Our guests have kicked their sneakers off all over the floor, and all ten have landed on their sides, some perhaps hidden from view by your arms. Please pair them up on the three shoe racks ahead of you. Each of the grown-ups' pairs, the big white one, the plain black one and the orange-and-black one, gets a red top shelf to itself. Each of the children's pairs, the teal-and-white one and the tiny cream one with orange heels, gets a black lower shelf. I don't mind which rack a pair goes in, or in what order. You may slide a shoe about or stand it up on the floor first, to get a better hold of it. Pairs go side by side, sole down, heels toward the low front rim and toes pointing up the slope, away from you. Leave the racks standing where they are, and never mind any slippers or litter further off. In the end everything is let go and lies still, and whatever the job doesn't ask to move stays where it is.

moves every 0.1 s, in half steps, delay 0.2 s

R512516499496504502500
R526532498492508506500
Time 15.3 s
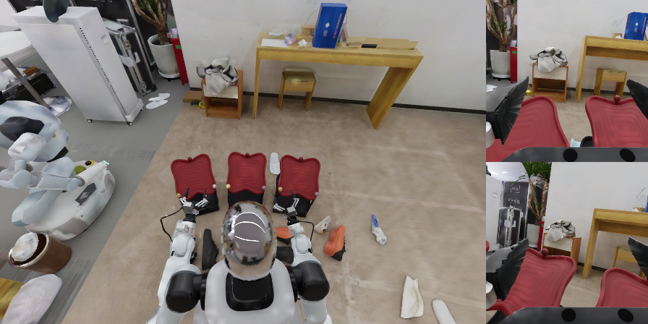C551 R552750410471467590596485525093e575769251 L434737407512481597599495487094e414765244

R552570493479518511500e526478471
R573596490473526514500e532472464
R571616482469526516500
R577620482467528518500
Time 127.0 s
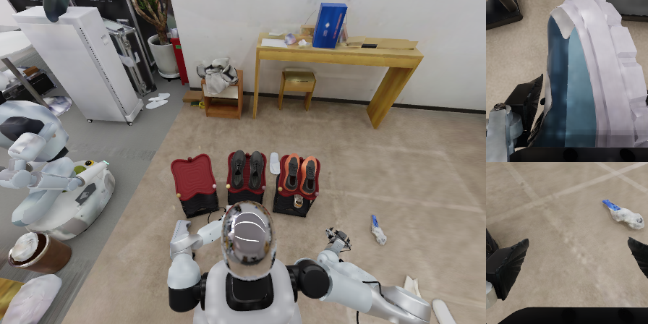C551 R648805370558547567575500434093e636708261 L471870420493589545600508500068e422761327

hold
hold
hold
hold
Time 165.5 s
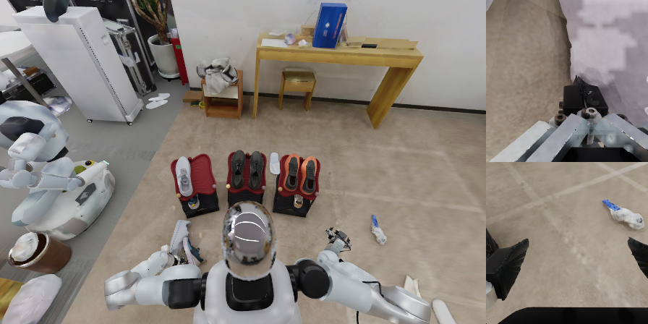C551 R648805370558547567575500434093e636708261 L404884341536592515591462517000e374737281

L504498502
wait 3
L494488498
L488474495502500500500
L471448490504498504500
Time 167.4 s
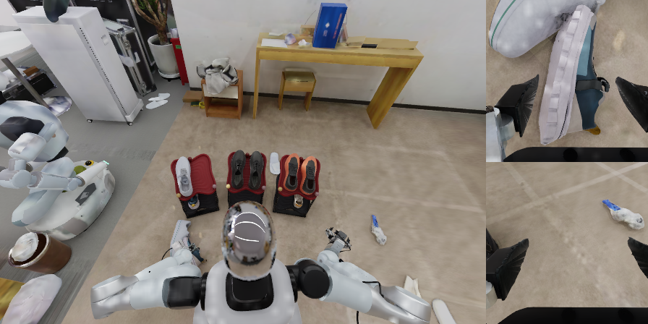C551 R648805370558547567575500434093e636708261 L407852355483590541580488559081e370728274

L494500500
L494500500
L496500500
hold
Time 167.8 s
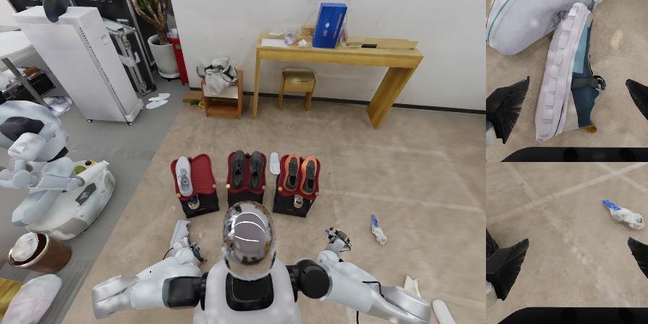C551 R648805370558547567575500434093e636708261 L407852355483590540579488560093e370729274

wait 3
L494514508
L489528515500502500500
L485546523
L480556527500504502500
L483552523
L487542517
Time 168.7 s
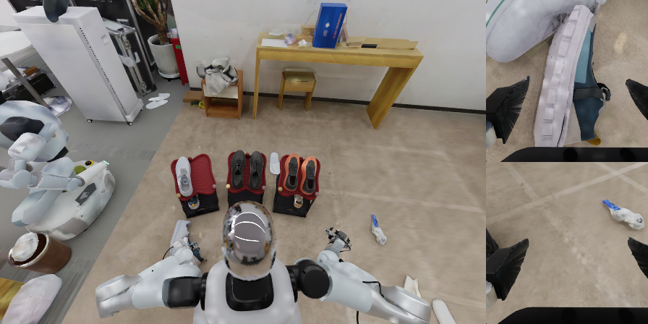C551 R648805370558547567575500434093e636708261 L405858359483590541580488558093e372733275

L491538516
L493536516
L493536516
L493538516
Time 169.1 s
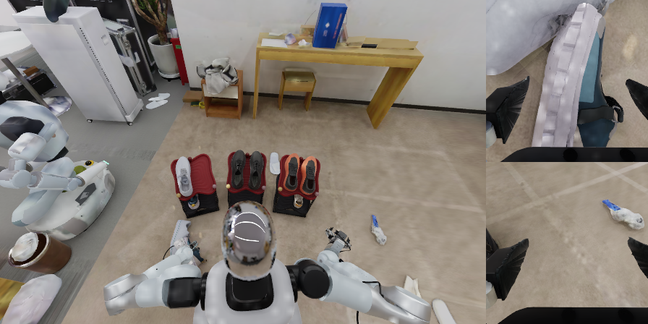C551 R648805370558547567575500434093e636708261 L403867363483590541581489558093e376739277

L493538516
L491538514
L491536516
L491536516
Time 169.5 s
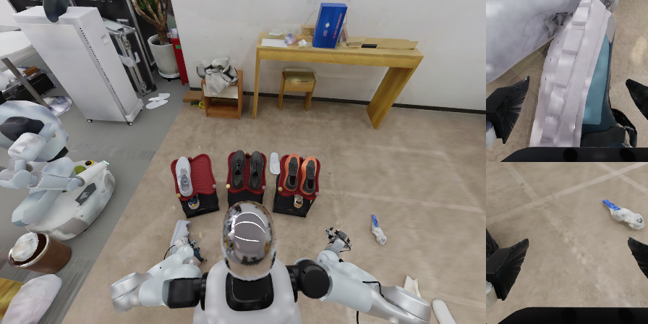C551 R648805370558547567575500434093e636708261 L402874366483590541581489558093e379745279

L495530512
L496522508
L498512504498500500460
L500504502498500498460
